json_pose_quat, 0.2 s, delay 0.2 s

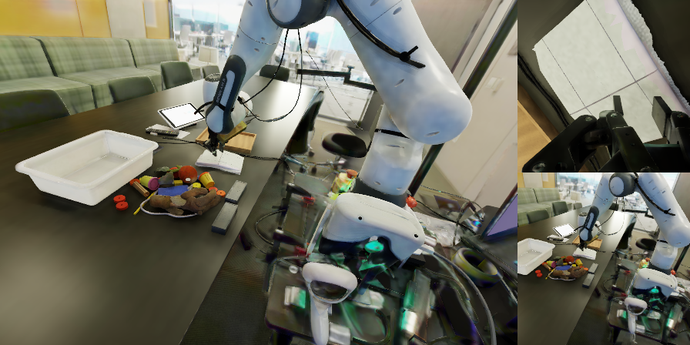R 569 -282 84, 6 -30 -95, 38 89 -26, 35. Camera 197 566 560, 17 -84 -52, -95 -28 15
{"arm": {"position": [0.569, -0.282, 0.084], "rotation": [0.057, 0.187, 0.970, -0.145], "gripper": 0.035}}

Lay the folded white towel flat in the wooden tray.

{"arm": {"position": [0.521, -0.269, 0.091], "rotation": [0.034, 0.009, 0.991, -0.128]}}
